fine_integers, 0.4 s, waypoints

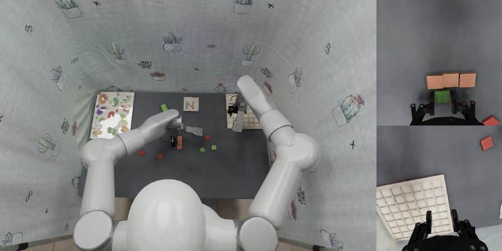R 541 -277 142, 0 0 -100, 15 99 0, 33. L 445 38 14, 0 1 -100, -100 1 0, 25. Camera 64 -27 1223, 36 -1 -93, 0 -100 1
54101,-27685,14218,2318,31294,38,3316,44544,3791,1439,-22100,22264,70,2492

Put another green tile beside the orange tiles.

54104,-27707,14221,2310,31292,28,3361,44527,3805,2025,-22089,22259,49,3791
